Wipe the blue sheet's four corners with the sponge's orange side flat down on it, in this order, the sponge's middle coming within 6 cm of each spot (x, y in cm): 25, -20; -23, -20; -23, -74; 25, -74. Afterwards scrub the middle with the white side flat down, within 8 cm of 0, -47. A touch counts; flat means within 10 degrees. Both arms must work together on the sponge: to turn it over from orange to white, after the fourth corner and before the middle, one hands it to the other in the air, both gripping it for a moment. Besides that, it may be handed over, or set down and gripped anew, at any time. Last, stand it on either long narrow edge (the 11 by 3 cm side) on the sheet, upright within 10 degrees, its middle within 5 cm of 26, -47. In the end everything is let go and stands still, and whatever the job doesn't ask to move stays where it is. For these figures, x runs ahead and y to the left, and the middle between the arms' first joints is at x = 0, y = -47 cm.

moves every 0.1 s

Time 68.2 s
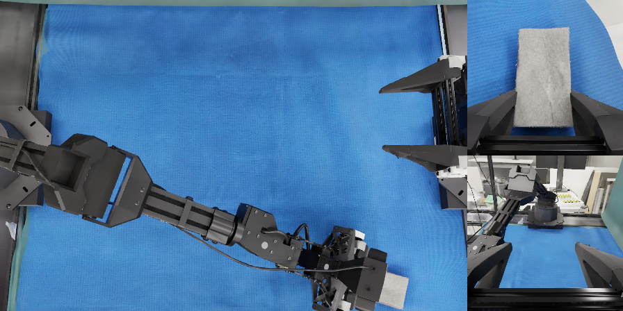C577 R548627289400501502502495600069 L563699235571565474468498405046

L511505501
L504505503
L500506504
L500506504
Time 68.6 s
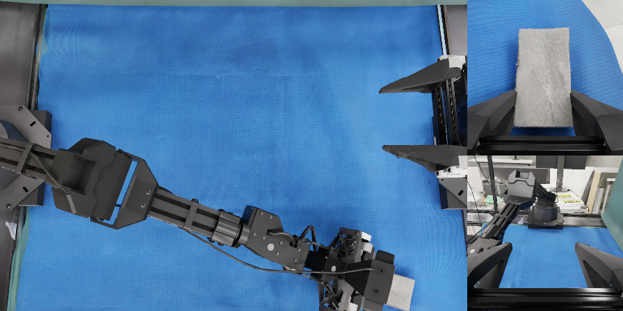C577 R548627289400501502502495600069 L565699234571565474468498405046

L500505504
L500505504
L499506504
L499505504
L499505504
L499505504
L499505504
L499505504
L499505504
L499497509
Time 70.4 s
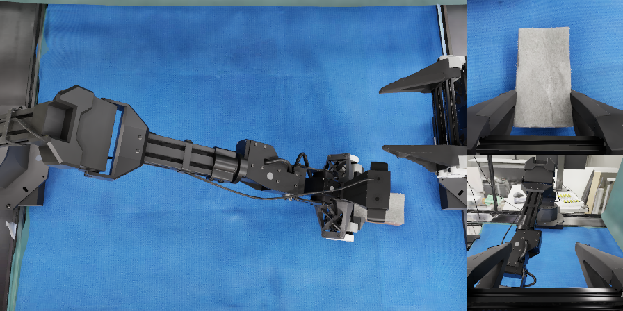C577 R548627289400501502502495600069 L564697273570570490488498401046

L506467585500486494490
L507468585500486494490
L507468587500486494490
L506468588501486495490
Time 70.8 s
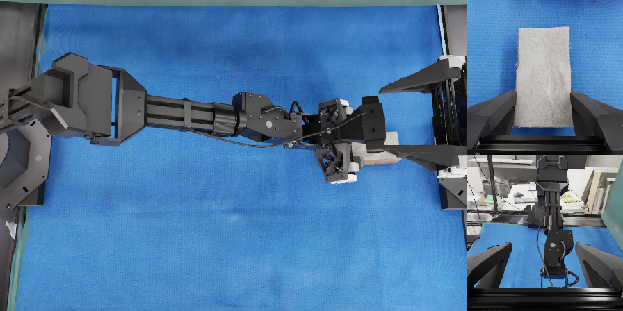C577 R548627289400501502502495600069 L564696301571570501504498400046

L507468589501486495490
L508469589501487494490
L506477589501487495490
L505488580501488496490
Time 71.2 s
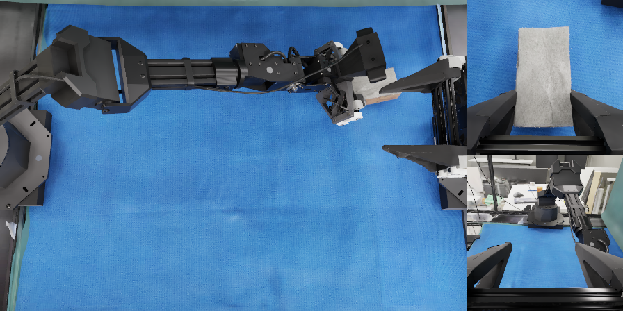C577 R548627289400501502502495600069 L565693327572569511518498402046

L505494571501489497490
L505504552502492497490
L505510538502495496490
L502509524501497497490
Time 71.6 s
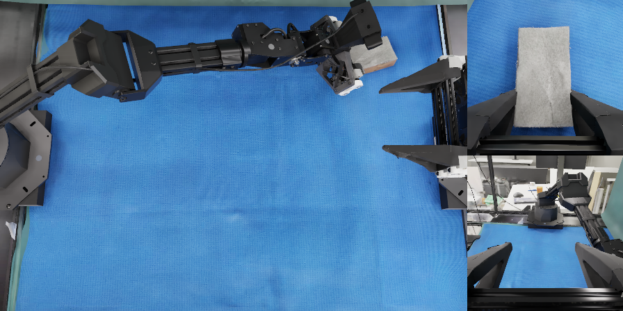C577 R548627289400501502502495600069 L567698345572567519527498404046

L495509518501497498490
L487509515
L480509512
L476507510500498502490
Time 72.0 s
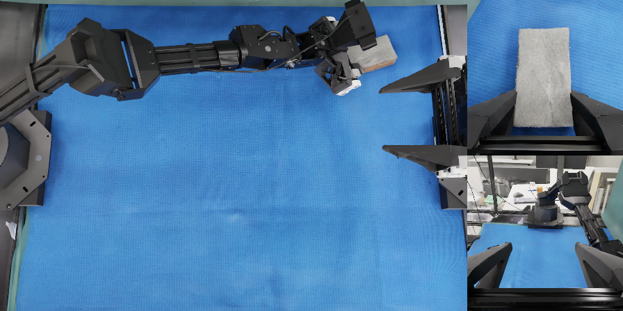C577 R548627289400501502502495600069 L566698346575563520528498404046

L474508509499498503490
L475501507499498504490
L476496506499498504490
R497504500504500500500 L471481499497496500490
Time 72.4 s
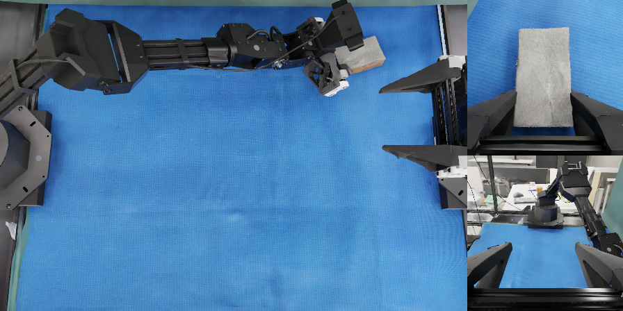C577 R548627289400501502502494600069 L559698345573565520528497404046

R495507501509500500500 L467466493494493496490
R490515502518500500500 L459460485488489488490
R486521503525500500500 L456453479484486480490
R483525505529501501500 L456448476481485475490
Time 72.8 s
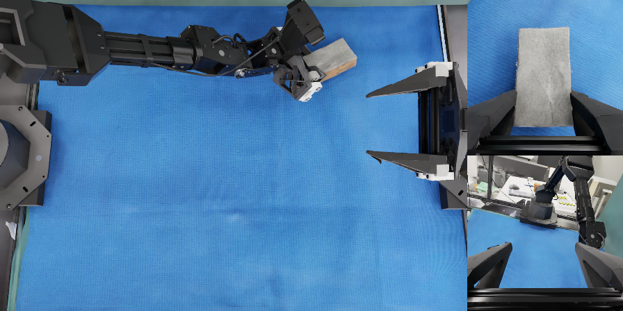C577 R545632289400501501501476597069 L545695340575563520540481410046

R482527506530501501500 L457444473480486473490
R481527506530501501500 L457447469479489474490
R482527506531502501500 L456449468479490474490
R482526506531502501500 L457452466478492475490
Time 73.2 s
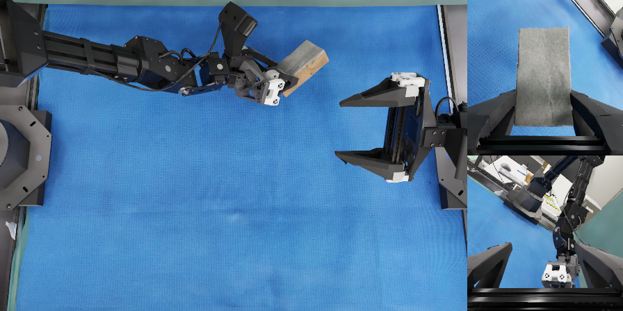C577 R537643291400500501500435576069 L526681329588543520544441433046

R482526506530501501500 L457455465477494475490
R482526506530501501500 L460460462476497476490
R481523507530501502500 L463465459475499477490
R480521506530501503500 L468471455474502478490
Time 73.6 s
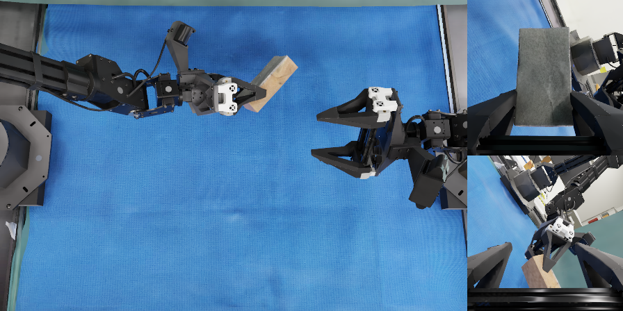C577 R531655292400501500499411545069 L512671316596525514528413461046

R480521507530501503500 L472475452474505478490
R481520507529501503500 L477481451474508480490
R482520507529501502500 L480484451474509482490
R485513506522501503500 L486489461480509487490
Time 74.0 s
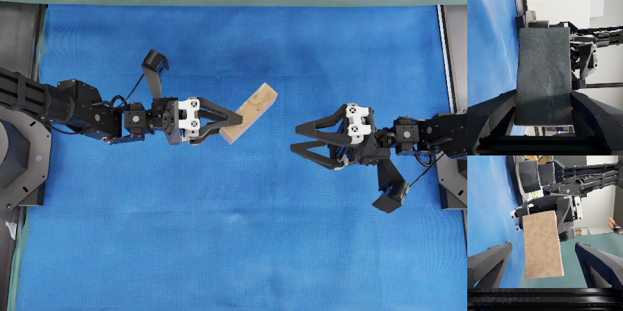C577 R524664294400500499499400509069 L504665300600505502505400492046

R489508506515501503500 L491496470486507492490
R494500505507501503500 L495499485493504496490
R498497505503502502500 L497501494498502498490
R499494504 L499501498
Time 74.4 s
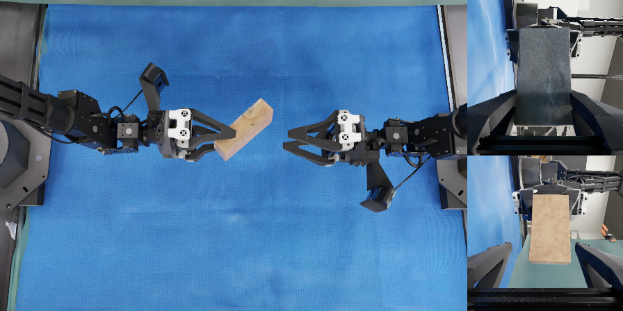C577 R522666295400500499500400500069 L503664294600499497499400501046

R500494503 L499501498
R500494503
R500494502
R500494502
R500495501
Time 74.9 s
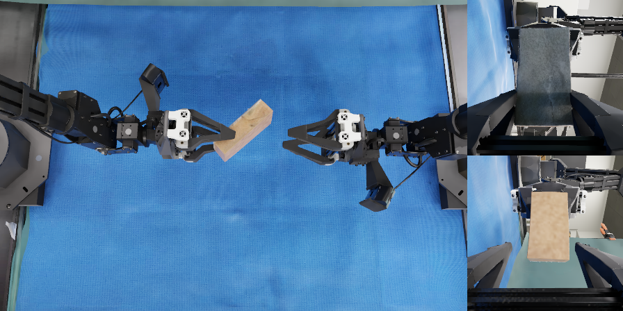C577 R522666295400499500501400499069 L502665294600499497499400501046

R500495501
R500496501
R500497501
hold
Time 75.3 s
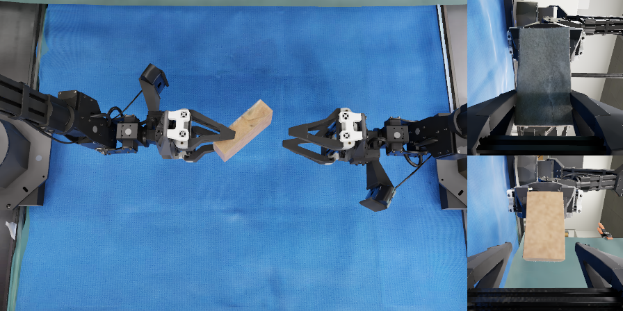C577 R522665295400498500502400499069 L502665294600499497499400501046

hold
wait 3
R494501502
R489500505
R483501508
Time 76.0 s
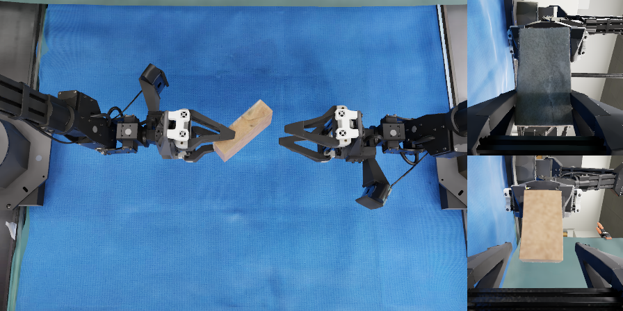C577 R520664296400497500503400499069 L502665294600499497499400501046

R480502509
R479504508
R479505507
R480505506
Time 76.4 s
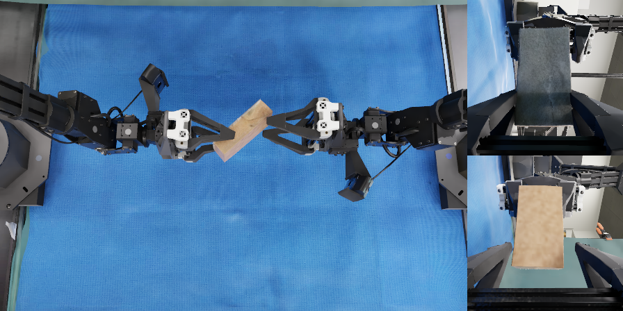C577 R513663299400497500503400498069 L502665294600499497499400501046

R482505506
R489504504
R495504502
R498504499
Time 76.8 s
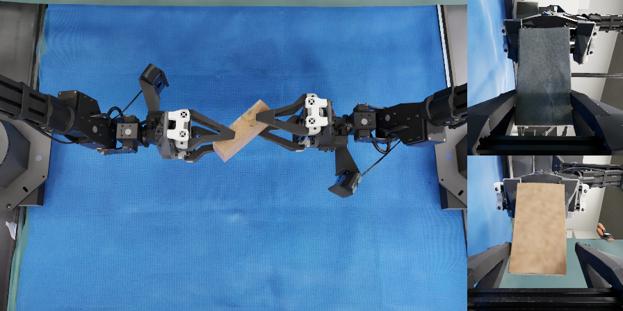C577 R509663301400497500503400498069 L502665294600499497499400501046

R499504499
R499504499
R499504499
R499502499
hold
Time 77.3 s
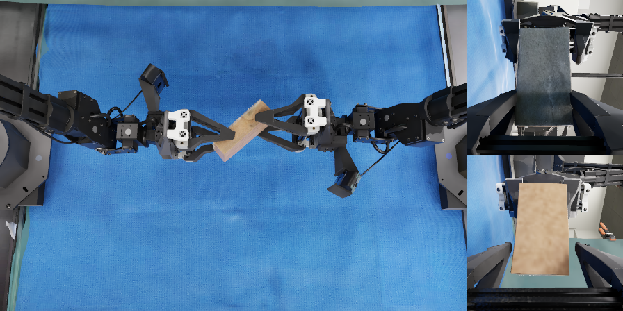C577 R509664301400498500502400499069 L502665294600499497499400501046

hold
R500501499500499500466
R500501500500499500466
R500499499500499500480
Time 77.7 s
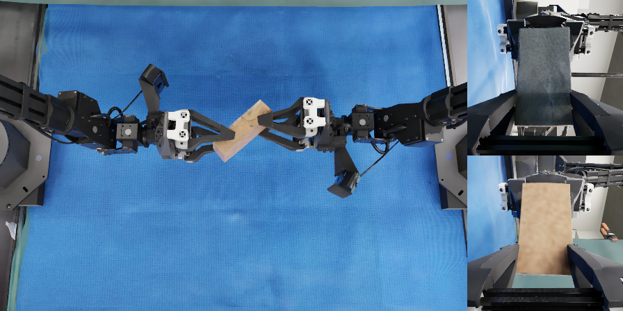C577 R509665301400499500501400499046 L502665294600499497499400501046

R500498500500500500490
R500497500500500501490
R500499500500500500490
R500498500 L500500500500500501524
L500500500500500501524
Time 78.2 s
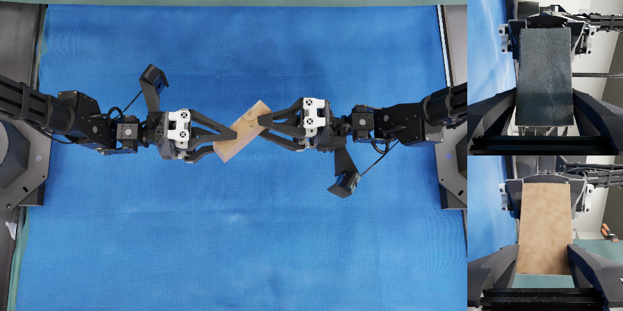C577 R509665301400499500501400499046 L502665294600500497500400501060

L500499500500500500515
R500498500 L500497500
L500497500
L500497500
L500497500
L491498500
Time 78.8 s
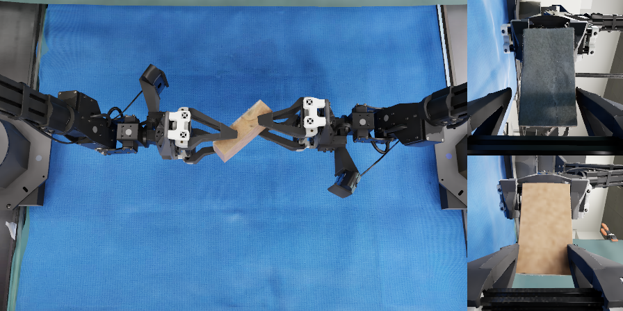C577 R509665301400499500501400499046 L502665294600501497501400501068

L482498500
R500503500496500497490 L466498501
R500506499493500494490 L453499500
R501512499486500488490 L458499501
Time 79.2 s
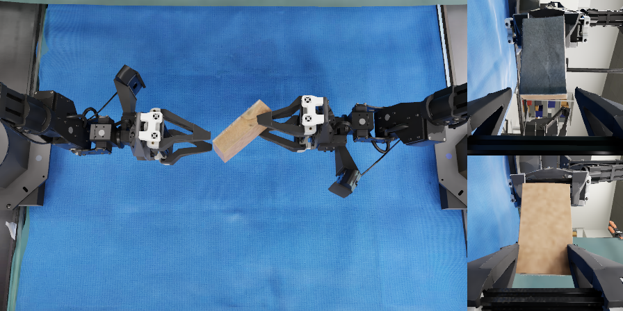C577 R509666301400504500496400506046 L490665293600500496500400501068

R501517498480500483490 L467499502
R501520498477500479490 L481500502
R501521498476499478490 L491502502
R502522501476500477490 L497502502
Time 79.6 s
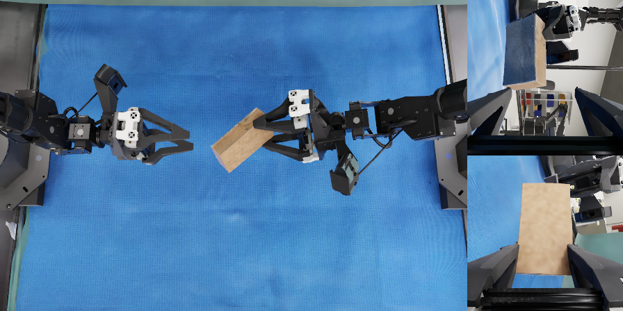C577 R510673298404528495472411536046 L484664293600499496499400501068

R502522502476500477490 L499502502
R501521502477500478490 L499502502
R501521501478499478490 L499502502
R502521502478499478490 L499502502
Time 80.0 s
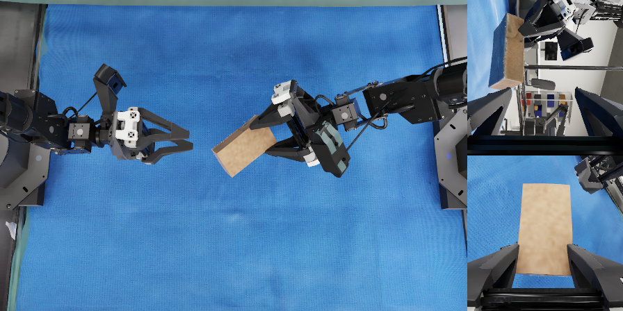C577 R511680297415549482452439563046 L484664293600499496499400501068

R502523502478498478490 L499502502
R503527501478497477490
R503527501478497477490
R504526499479497479490
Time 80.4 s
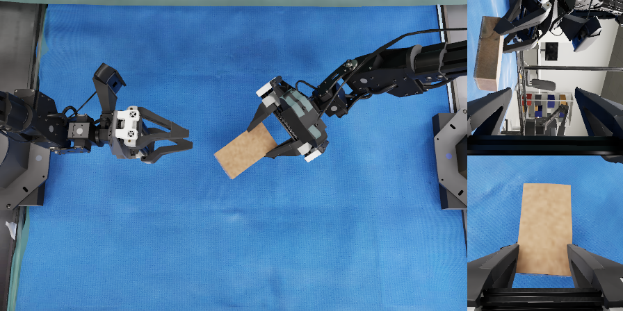C577 R512686297430562465441476577046 L484664294600499496500400501068

R503524499479497480490
R502528500487497487490
R502532501494498494490
R502532502498499498490
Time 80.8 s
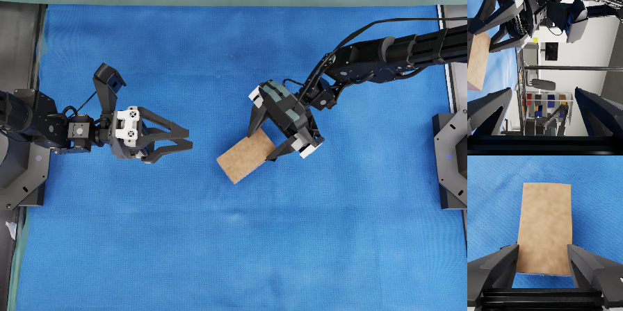C577 R513695296440565453437498578046 L484664294600499496500400501068

R500529502
R500520503
R500511503
R501508502
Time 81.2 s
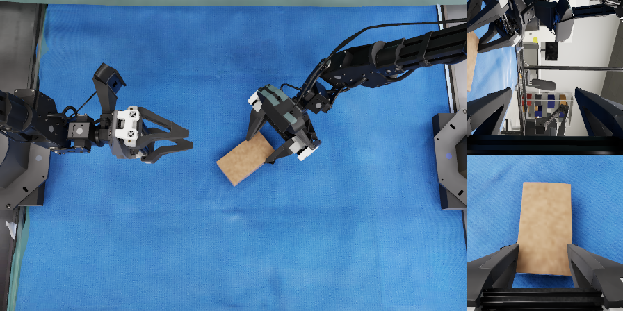C577 R513699296440564453437498578046 L484664294600499496500400501068

R501508503
R502508502
R502507502
R502507502
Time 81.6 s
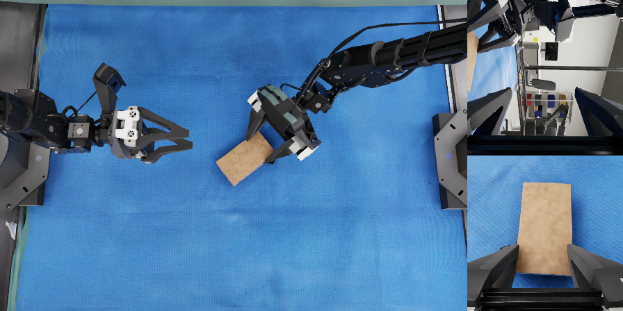C577 R512699296440564452437499578046 L484664294600499496500400501068

R502507502
R502507502
R502507502
R502507502
R502507502
R502507502
R496504497
R491502492
R485503487
R481503480
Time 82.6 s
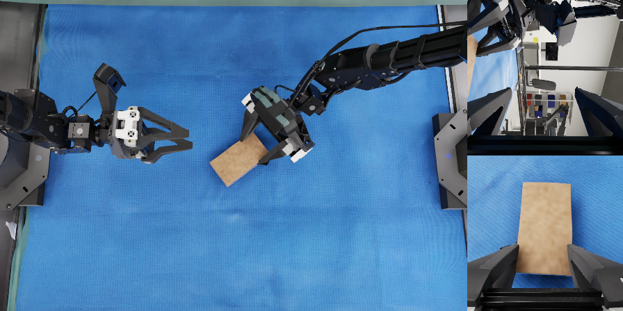C577 R508699294439564454438498579046 L484664294600500496500400501068

R486504483
R494505487
R507504499
R516504507
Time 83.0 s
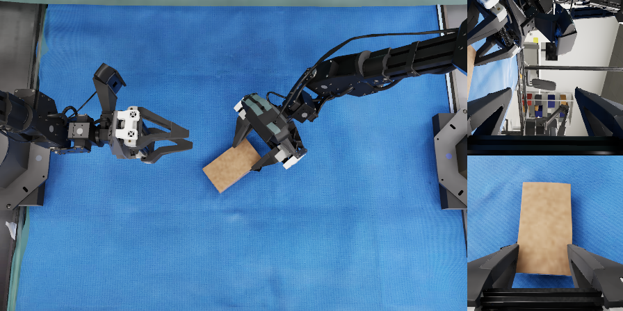C577 R506699292439564453438498578046 L484664294600500496500400501068

R521497512
R522489517
R514465515
R504442511
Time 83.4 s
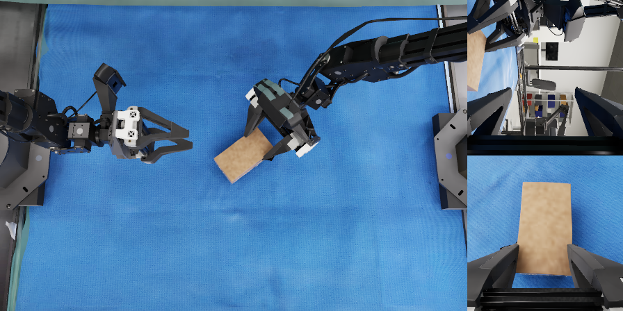C577 R512693297441565453438500578046 L484664294600500496500400501068

R498428506
R494424506502498502490
R495439506503498502490 L509501500
R496455506503498502490 L518501500
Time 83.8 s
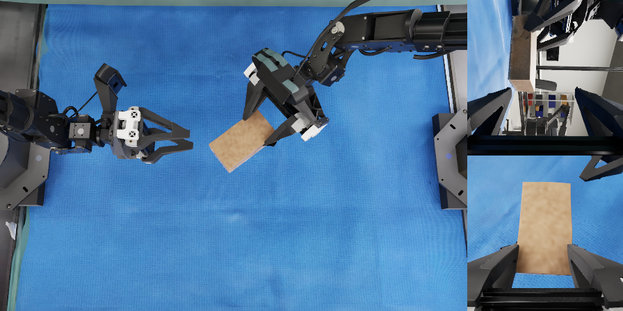C577 R511671298441566453437500578046 L485665294600500497501400501068

R497475504502499502490 L536501500
R498486504 L549501500
R498492504 L546499499
R498493503 L536499497
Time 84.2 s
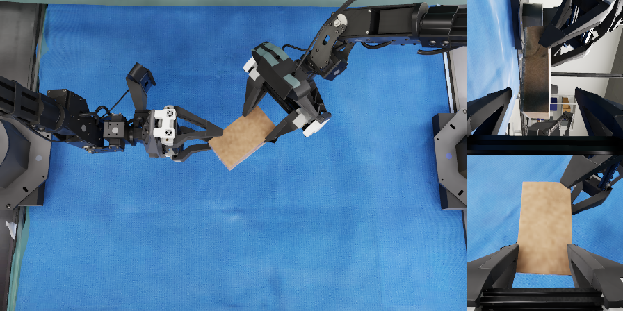C577 R511668298442566453436500577046 L498667295600501498501400501068

R498492503 L522497496
R498492503 L512496496
R498495502 L506495497
R499497502 L504494497
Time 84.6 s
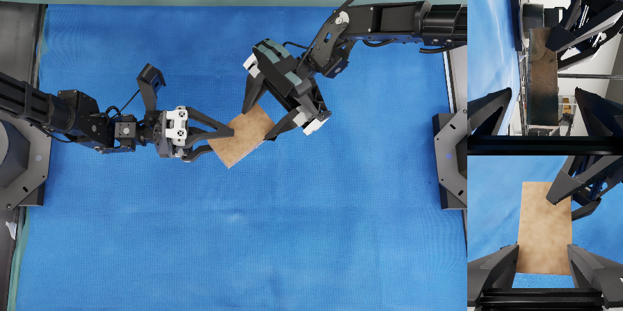C577 R510666299441566453437498577046 L501667295600501497501400501068

R499498501 L504494497
L504494497
L504495496
L502496498
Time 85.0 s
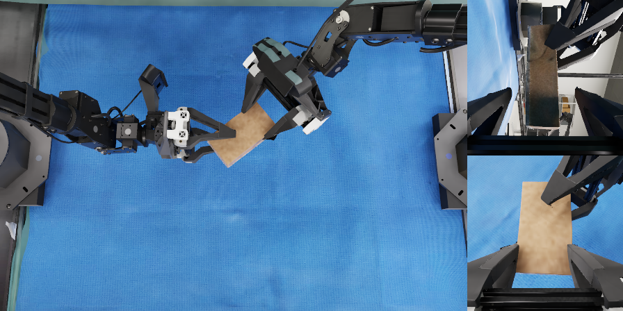C577 R510666299441566453437498578046 L502667294600501497501400501068

L501497499
L500498500
L500498500
L500498500
L500498500
L500498500
L500498500
L500498500
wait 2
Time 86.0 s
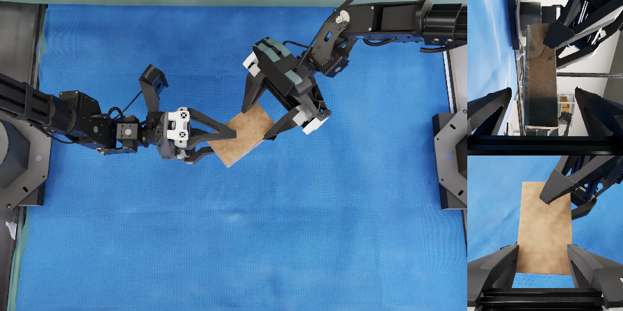C577 R510666299441565453437498578046 L502666294600500497500400501068

hold
hold
L500500500500500500460
L500500500500500500460
L500500500500500500460
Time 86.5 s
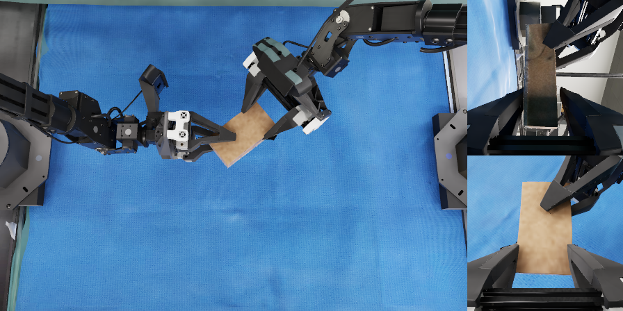C577 R510666299441565453437498578046 L502666294600500497500400501029

L500500500500500500475
L500500500500500500487
L500500500500500500490
L500500500500500500490
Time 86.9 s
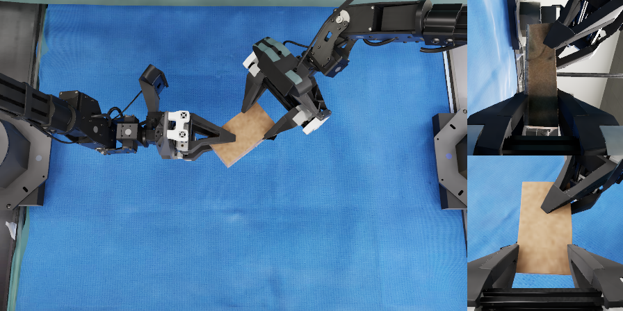C577 R510666299440565453437498578046 L502666294600500497500400501020

L500500500500500500490
R500501500500500500523
R500501500500500500523
R500501500500500500516
